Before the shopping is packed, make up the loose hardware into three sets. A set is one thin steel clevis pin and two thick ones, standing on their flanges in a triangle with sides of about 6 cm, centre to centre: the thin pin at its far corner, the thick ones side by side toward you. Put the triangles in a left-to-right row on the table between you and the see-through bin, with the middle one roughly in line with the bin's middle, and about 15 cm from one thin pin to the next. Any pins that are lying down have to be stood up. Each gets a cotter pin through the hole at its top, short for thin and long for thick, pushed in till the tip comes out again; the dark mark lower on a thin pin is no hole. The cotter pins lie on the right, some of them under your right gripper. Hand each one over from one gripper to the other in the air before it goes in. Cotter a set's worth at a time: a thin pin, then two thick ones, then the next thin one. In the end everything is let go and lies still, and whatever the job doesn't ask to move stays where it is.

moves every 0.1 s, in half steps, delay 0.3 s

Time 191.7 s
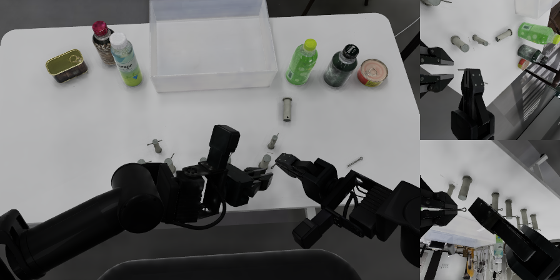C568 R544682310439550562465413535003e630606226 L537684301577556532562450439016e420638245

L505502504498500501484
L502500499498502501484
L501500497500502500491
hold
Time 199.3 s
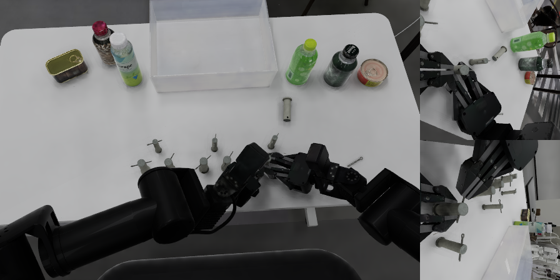C568 R538706316418543539543500590019e611629234 L534698310554564555571500430004e429640248

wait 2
R500500500500500500518 L500498500500500500514
R500500500500500500518 L500500500500500500514
R500500500500500500516 L500500500500500500511
R500500500500500500505
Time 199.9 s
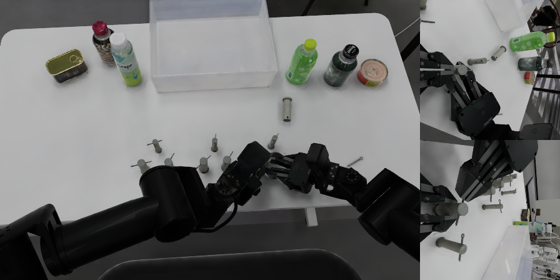C568 R538706316418543539543500590020e611629234 L535698311554564555571500430004e429640248

hold
hold
hold
R518490491 L497498495
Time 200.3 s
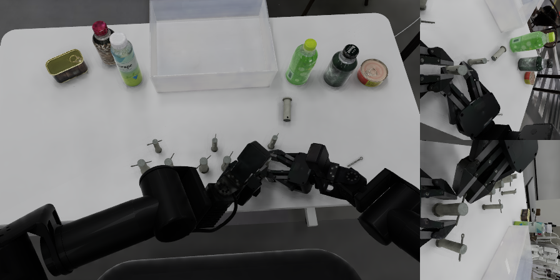C568 R538706316418543539543500590036e612629234 L535698311554564555571500430016e429640248

R535478481 L493498492
R555460474 L488498488
R558444472 L485500486
R551442488505500497500 L485496483
R536448502508498493500 L486494485
R519466512517494481500 L488486488
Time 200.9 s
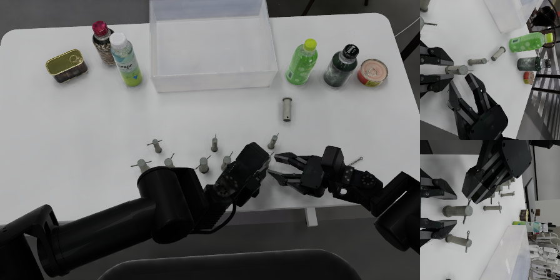C568 R545700312418543538543500590036e618624231 L534697310554564555571500430016e428639248

R512484521528490469500 L488478491
R504490526531486463500 L488472491
R504496530531484458500 L487468494
R503494536533482457500 L481470495
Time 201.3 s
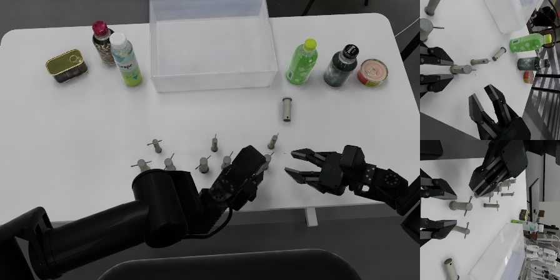C568 R552693312421547540541492591036e625615229 L532695307554564555571500430016e425639247

R502496538531482458500 L473472498
R502496538528480458500 L464480498497498502500
R500496539526476457500 L461486500497494502500
R497496539523474456500 L454490504498494504500
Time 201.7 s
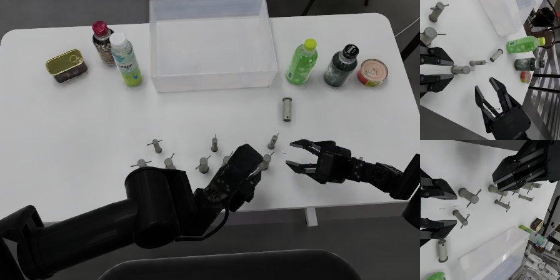C568 R554693318434561544519457588036e626612232 L529688305554564554571500430016e421637246

R498496540523474456500e486508523 L449496500497494502500
R497496539521472457500e483510526 L445496502497494502500
R498494540519472458500 L447496501497494502500
R502496543516470456500 L447494501498494504500e469490479
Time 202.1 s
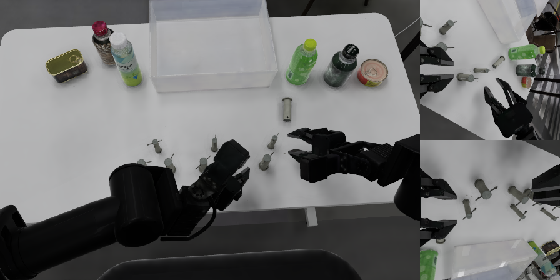C568 R555693325446571545491442581036e625611236 L523686305552566554573499431016e416635245

R503498540513468455500 L446496499497494502500e470490476
R501498541512468458500 L448498498497494502500
R503498540509466457500 L446498499497494502500
R503498540505464457500 L451496499497494502500
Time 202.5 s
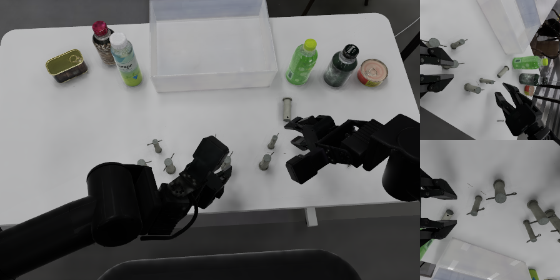C568 R555694332462581545455441568036e622612242 L512684306549568555575499434016e410633243

R502496543505464457500 L452496501497494502500
R503498545502464457500 L460496503
R504498542499462459500 L464496503498496501500
R504496542497462460500 L471498499
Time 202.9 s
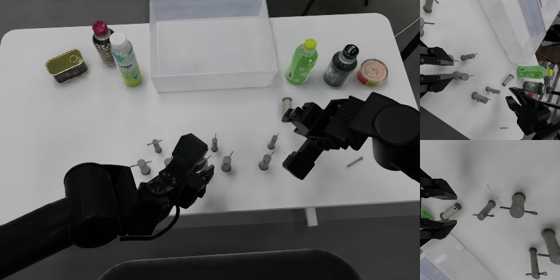C568 R556694340479589541421460546036e615611254 L501684306545570555578499437016e403629239

R508496542495464461500 L475496501498496501500
R503496533496472470500 L479498501
R505496527497480479500 L484498500
R504498514498490489500 L490500499
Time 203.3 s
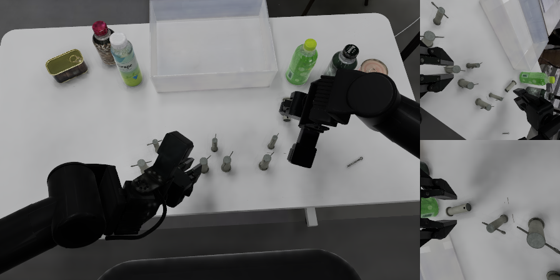C568 R557695347496593536403487521036e605607266 L495683306543571555579499439016e399626237

R502498508
hold
hold
hold
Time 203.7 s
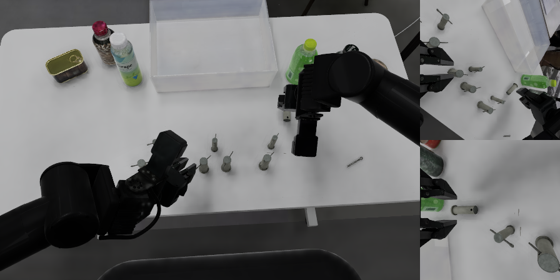C568 R557694351503594534400500509036e598604272 L492683306543572555580499440016e397625237

hold
hold
R499522503
R499544505
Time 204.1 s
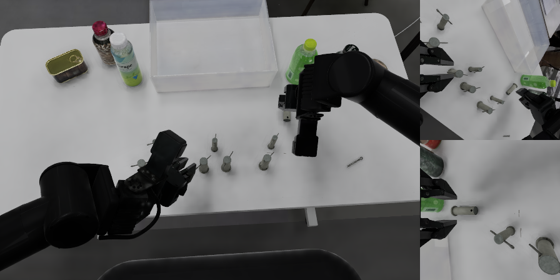C568 R557694351503594534400500509036e598604272 L492683306543572555580499440016e397625237

R499562503
R502564503
R503552501
R502538499
R502520499499500498464
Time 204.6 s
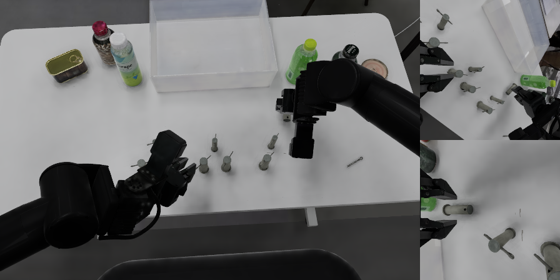C568 R557703352503594535400500509036e593607274 L492683306543572555580499440016e397625237

R499508498500500500464
R499502498500500500476
R499502498498500501482
R499502498498500501482
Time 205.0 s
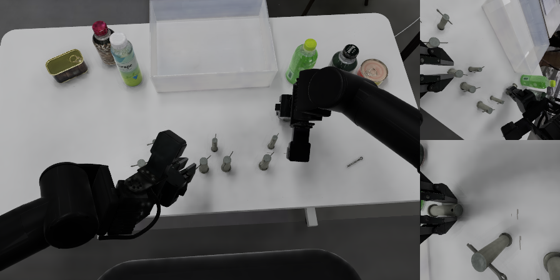C568 R558709353504594534400500509022e588610274 L492683306543572555580499440016e397625237

R499502498500500500482
hold
hold
hold
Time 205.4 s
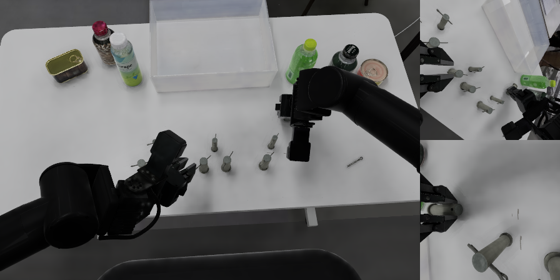C568 R558709353503594534400500509019e588610274 L492683306543572555580499440016e397625237

hold
R499478498
R499456498
R498444501505510504490
R497444499510520508490
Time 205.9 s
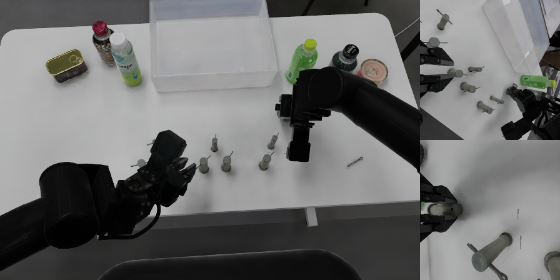C568 R558709352504594534400501509019e589609274 L492683306543572555580499440016e397625237

R495458487513534513490
R492464479517544518490
R489470469519548524490
R490472464519548524490
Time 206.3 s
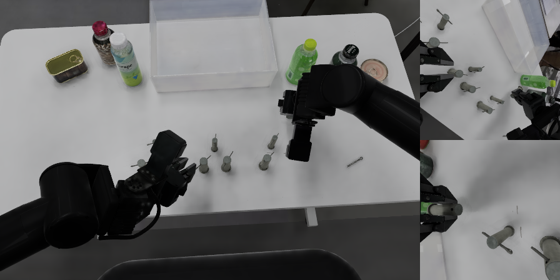C568 R558700351505593537402497520019e597608270 L492683306543572555580499440016e397625237

R492476463517548525490
R490478464518546526490
R494484474519546528490
R495490480519546528490
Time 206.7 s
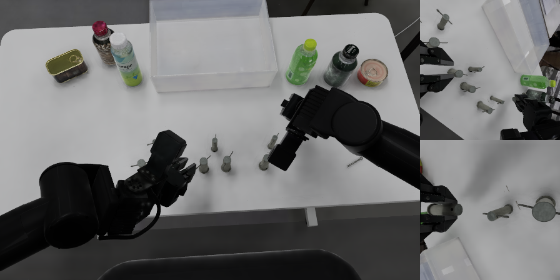C568 R557694345506588547416479551019e607614259 L492683306543572555580499440016e397625237

R495492484519546528490
R493492484520546530490e481552456
R493492484521544532490e477554453
R494494482520544534490
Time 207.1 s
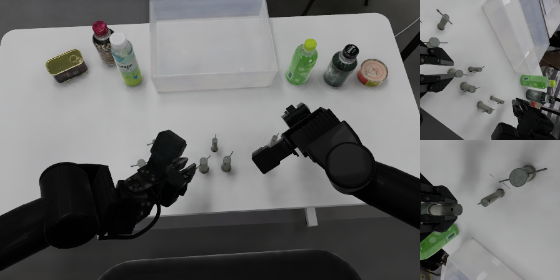C568 R557691340507582556444457570019e609622249 L492683306543572555580499440016e397625237

R497492483519542535490
R494492482520542537490
R497494483520542537490
R496496481520540537490
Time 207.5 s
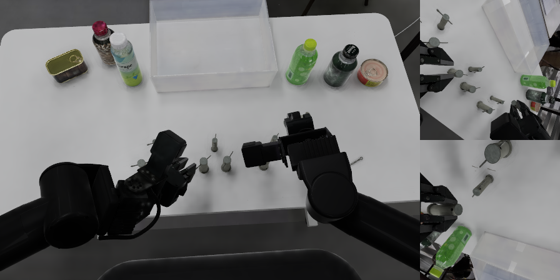C568 R556690337509575566479437575019e604632241 L492683306543572555580499440016e397625237

R500494481521540539490
R500494481522538541490
R502494480520538542490
R504494479520538542490
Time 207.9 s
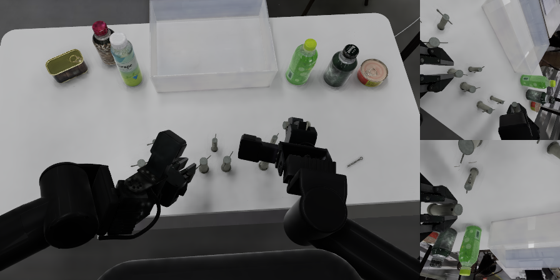C568 R555689334510566574518426564019e596641230 L492683306543572555580499440016e397625237

R505494481521536543490
R505498481521534543490
R510498482522534545490
R508498482522532545490e455500436
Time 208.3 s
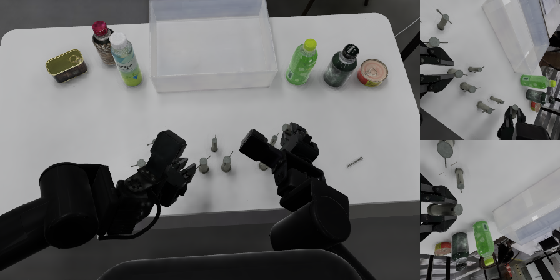C568 R554688331511557581554428543019e584648214 L492683306543572555580499440016e397625237

R510500482522530545490e471496447
R508496486522528545490
R508500486522528545490
R509506483522526545490e480492466
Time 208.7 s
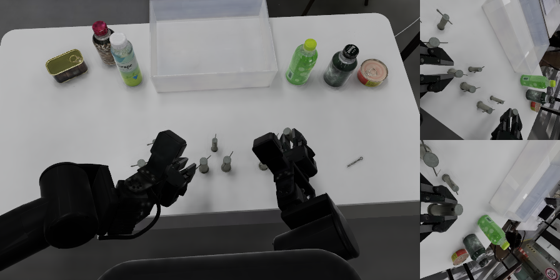C568 R553687327513547587582446518019e572650200 L492683306543572555580499440016e397625237

R510508485521522543490e500494477
R509506488519518540490
R503522477515514529490
R499542463509510518490e517494485
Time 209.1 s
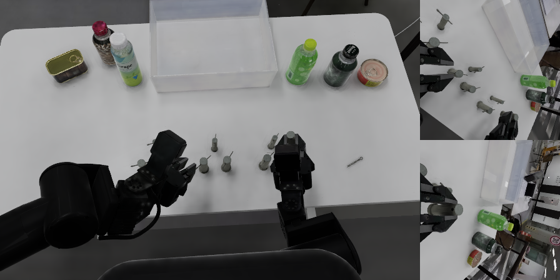C568 R553687324515537592597476494019e565648191 L492683306543572555580499440016e397625237

R499560463503506512490e534498498
R496560474505502509490
R493542488503500505490
R496528498e526504520
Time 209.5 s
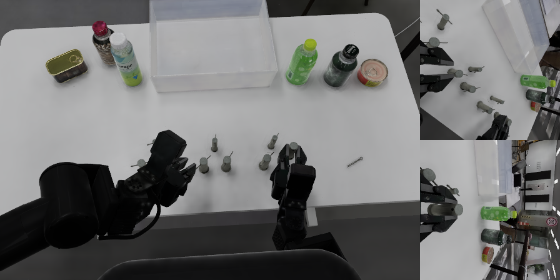C568 R554692319517531593598496483019e566647188 L492683306543572555580499440016e397625237

R499508505e539504523
R497504507
R493500504501498502516
R497500502501500502516e510500508
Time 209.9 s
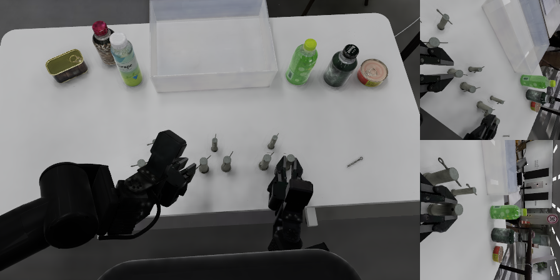C568 R554700316518531594598499482019e569648189 L492683306543572555580499440016e397625237

R498500504500500500514e511500507
R498500504
R498500504
hold
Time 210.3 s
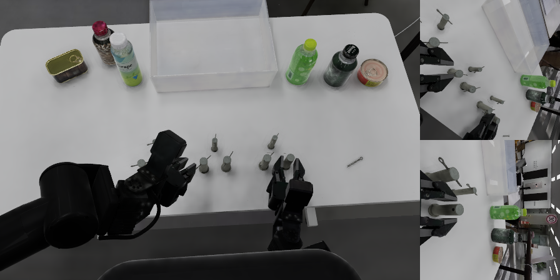C568 R554701316517530594598500482032e572648191 L492683306543572555580499440016e397625237

hold
hold
hold
hold
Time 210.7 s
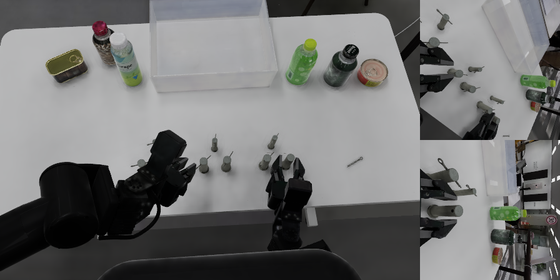C568 R553701316517530594598500482034e573648191 L492683306543572555580499440016e397625237

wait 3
R498488480
R494478462
R496474451498500504500e545480466
R503474450494500506500e555476467
R519482473483502515500
R530496492472506528500
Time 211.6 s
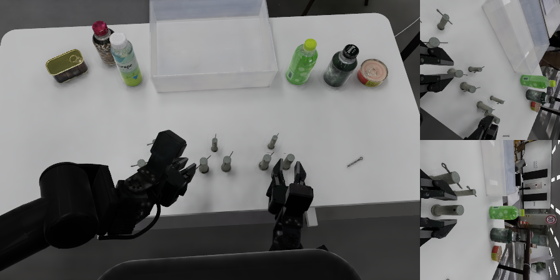C568 R553698312518530594598500481034e575646188 L492683306543572555580499440016e397625237

R554492512468512533500
R567494518464516533500e536496521
R573490524465520530500e531504537
R573488529464522526500
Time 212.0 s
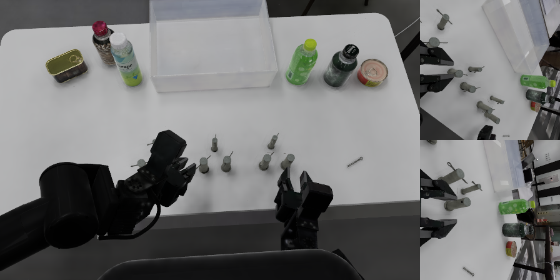C568 R557698307514548587597512478034e583643185 L492683306543572555580499440016e397625237

R570490528464526526500
R574490530465528523500
R575496528464530521500e506514585
R575496528463532520500e513508592
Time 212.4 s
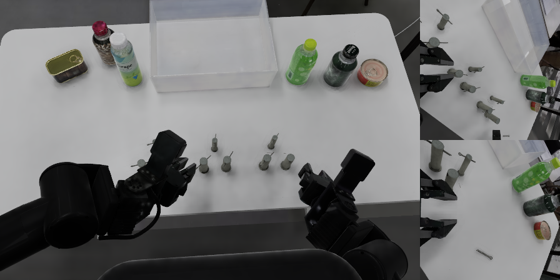C568 R569699309511574566588524459034e588644192 L492683306543572555580499440016e397625237

R574498526461532516505
R570498528462534514505
R565500527464534510500
R558500524466532509500e554466587
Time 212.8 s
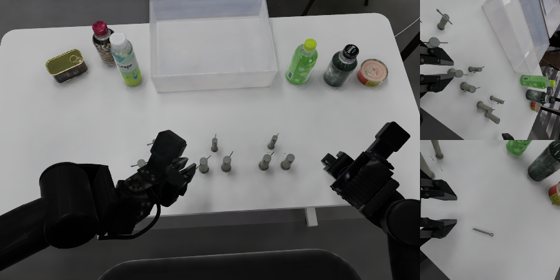C568 R583700312509592539573521435035e588646208 L492683306543572555580499440016e397625237

R545500520474526506500e595444562
R543502509477516497500
R515506502487506498500
R504502502
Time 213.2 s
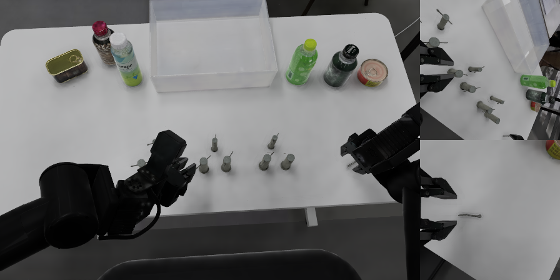C568 R594700316506599512554507416038e593644225 L492683306543572555580499440016e397625237

hold
hold
hold
R498518501500500500480
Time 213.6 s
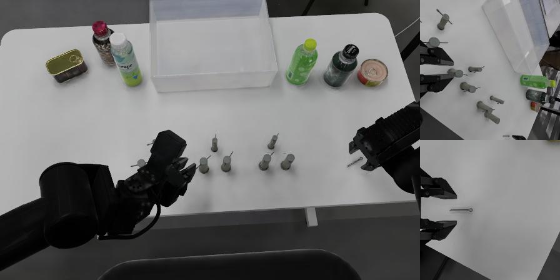C568 R598700317508600504549500413038e602637230 L492683306543572555580499440016e397625237

R498536501500500500480
R498544497500500500484
R499542498500500500494e510492506
R501532497e514488508
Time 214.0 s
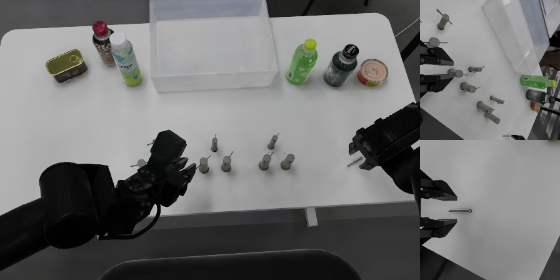C568 R598702317508600505549500413028e602637231 L492683306543572555580499440016e397625237

R505522497
R499510498499498498483
R502504499499500498483
R499504498498500501491
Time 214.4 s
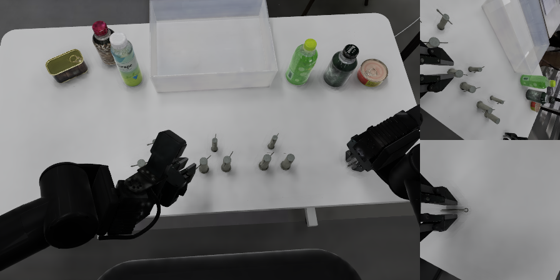C568 R598709317507600505549501413017e603636231 L492683306543572555580499440016e397625237

R501502497
hold
hold
hold
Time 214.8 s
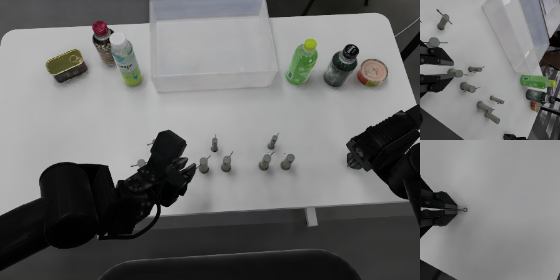C568 R598710317508600504549500413003e603636232 L492683306543572555580499440016e397625237

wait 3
R499478498 L504500500499498498500
R499454498 L511500498
R493446504504492500498 L515500498498500497500
R486452504505482501498e535476493 L513500499
R484468500508466505498e549462496 L515502498498500497500
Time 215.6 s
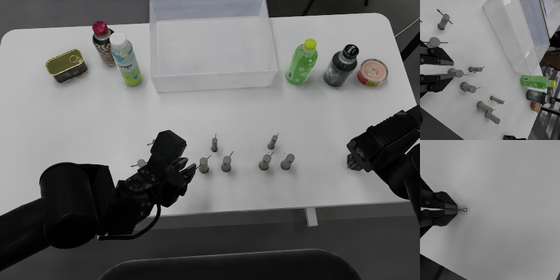C568 R598708316507600503550499413003e604636231 L493683306543572555580498440016e397625237

R489480502510454506498 L521500499499500494500
R487486498512446505498 L526502496499502494500
R486486499514444503498 L527502495497502495500
R486486499515444502498 L532502495496502493500
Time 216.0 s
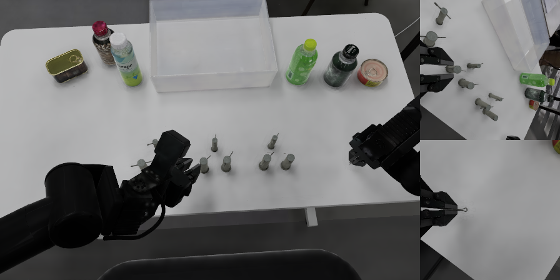C568 R595700316503600508564504423003e611631230 L495683306544571554580496440016e399626237

R482486501515444502498e529464510 L534500498498502492500
R481486500516444500498 L536500497497502490500
R479484501518444499498 L538500498497502490500
R476484498518444499498 L542500496495502491500
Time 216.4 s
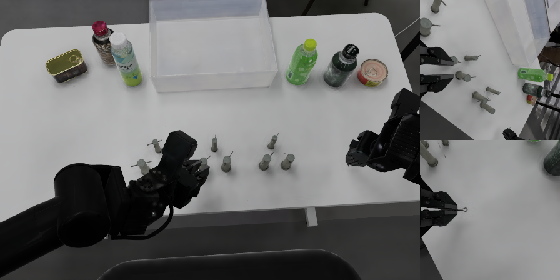C568 R592698315495598517586512451003e617625230 L500683305548571553579492440016e401628237

R477484500520444498498 L544500495495502491500
R476484498522444498498 L545500497496502489500
R475484496522446498498 L545500497496502489500
R475488494523446496498 L542500496495502491500
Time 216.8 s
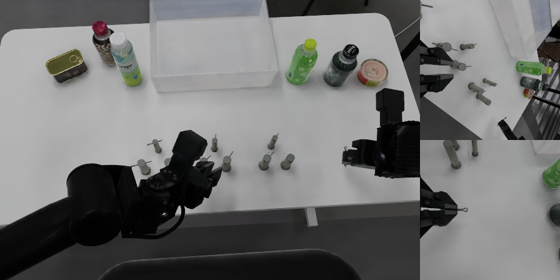C568 R587696315485595526599516496003e622618231 L508683304553569549577484439016e405631239

R473490493524446493498 L544500495495502491500
R472490491525446492498 L544500495495502491500
R471490490526446494498 L545500497496502489500
R472490489526448494498 L545500497496502489500
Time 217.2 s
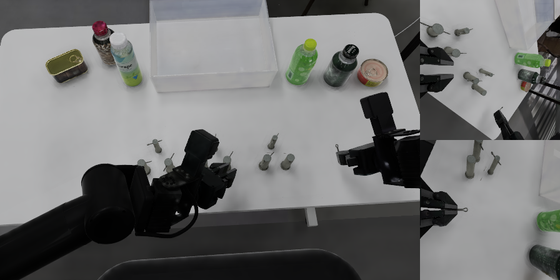C568 R583693315476591534592511536003e627612229 L516683303558567546575477438016e410634240

R473492486527450491498 L542500496495502491500
R474492488529452490498 L544500495495504491500
R471494487529452490498 L544500495495504491500e534518498
R474494488529452490498 L543498498495502491500e534518498
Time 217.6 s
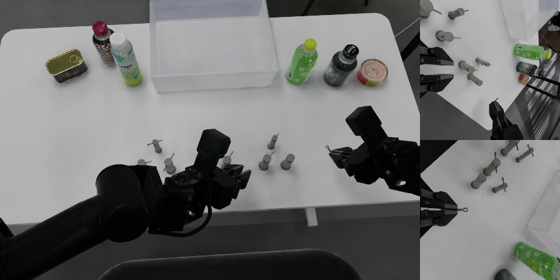C568 R578690315467585542572495569003e631605225 L525683302563564543573470438016e415637241

R474492488530454492498 L543502493492502491500
R479492492533456489498 L541504494495502491500
R480494491532456488498 L541502494495502491500
R480494491534458487498 L538500494495504491500
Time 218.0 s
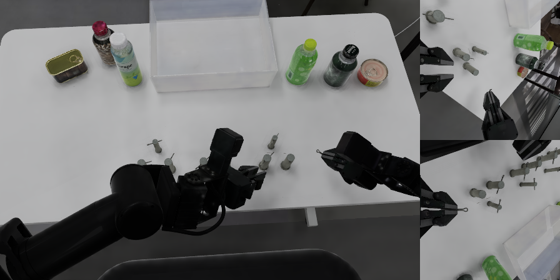C568 R573688314457577547544472586003e633601223 L533683301568562539569463438016e421640241

R482494492536460486498 L536500495495502491500
R479494492536462486498 L532500499496502493500
R478492494537462487498 L531498498495502496500
R476490495538462486498 L527498498497502495500
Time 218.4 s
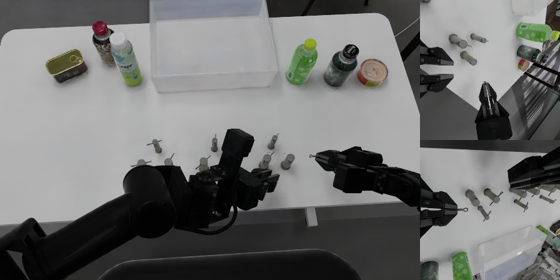C568 R568686313448569551512447584003e634600222 L540684300573559536566457438016e425642242

R479490496540464485498 L526498496
R479488496538468486498 L518502499498500497500
R480490498537470487498e495514496 L516500500
R480492498532476491498e495514496 L514500501498502497500
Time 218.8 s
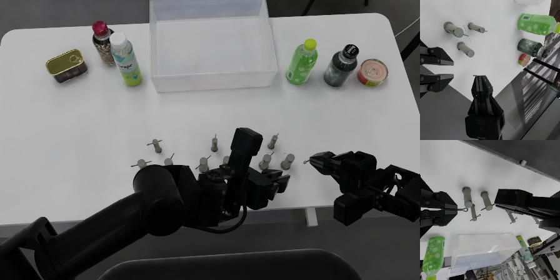C568 R564684311441560554484426565003e633601222 L546684299575557533563453438016e429642242

R486492499525482492498 L514498501
R493496500514490496498 L508498502
R496498500 L505498501
hold
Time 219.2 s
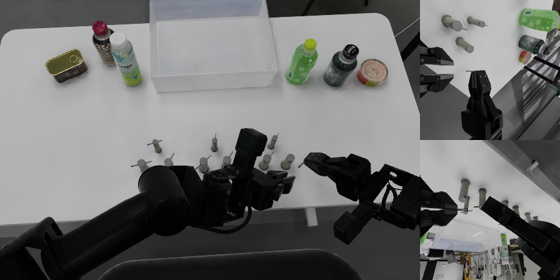C568 R560682310435552556467415540003e633603221 L549684299577556532562451439016e431643243

hold
hold
hold
hold
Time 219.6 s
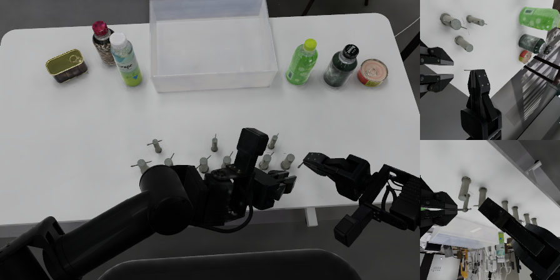C568 R560682310434550556465413536003e633603221 L549684299577556531561450438016e432643243

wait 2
L509498511
L519498521
L523498523
L520500518
L513500513
L510500508
L504502502498502501484e502492515
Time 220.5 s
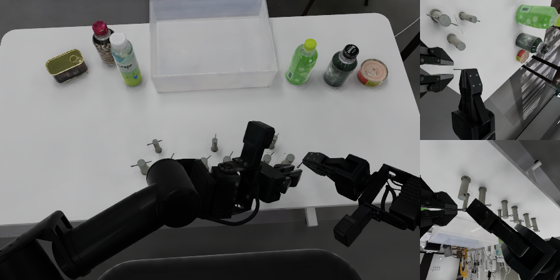C568 R559682310434550556465413536003e632603222 L553683303577555532561450439016e436643246

L502504499498502501484e497494511
L498502501501500502491
hold
hold
